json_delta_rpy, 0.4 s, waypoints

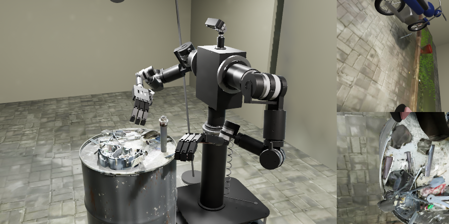R 449 -234 139, -45 44 -78, 85 47 -23, 117, tips -37 84 167, 68 210 227, 67 239 202, 64 257 170. L 380 420 116, 92 -24 -30, -29 -94 -15, 109, tips -32 -93 163, 33 -209 207, 28 -235 182, 26 -252 150. Camera 947 1677 872, -32 -88 -34, -94 34 0

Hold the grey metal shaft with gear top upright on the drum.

{"right": {"position": {"x": -0.2, "y": 0.0, "z": -0.1}, "thumb": {"thumb_x": 0.1, "thumb_y": 0.1, "thumb_z": -0.1}, "index": {"index_x": -0.3, "index_y": -0.1, "index_z": 0.0}, "middle": {"middle_x": -0.6, "middle_y": -0.1, "middle_z": -0.1}, "ring": {"ring_x": 0.2, "ring_y": 0.1, "ring_z": 0.0}}, "left": {"position": {"x": 23.4, "y": -96.1, "z": -1.0}, "rotation": {"roll": -14.6, "pitch": -6.5, "yaw": -15.9}, "grip": 0.80, "thumb": {"thumb_x": 1.8, "thumb_y": -1.2, "thumb_z": -1.1}, "index": {"index_x": -17.4, "index_y": 10.4, "index_z": -6.7}, "middle": {"middle_x": -17.9, "middle_y": 11.1, "middle_z": -6.3}, "ring": {"ring_x": -17.2, "ring_y": 11.0, "ring_z": -5.4}}}
